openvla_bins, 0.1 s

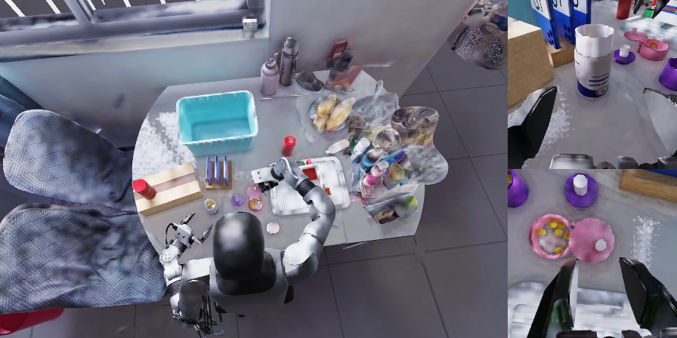R 27 62 1049, -51 44 74, -25 -90 35, 36. L -195 195 1013, 56 -66 50, 82 53 -23, 78. Camera 1068, -1 -37 -93

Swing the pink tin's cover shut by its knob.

127 127 127 127 127 120 106 128 128 128 128 128 128 244
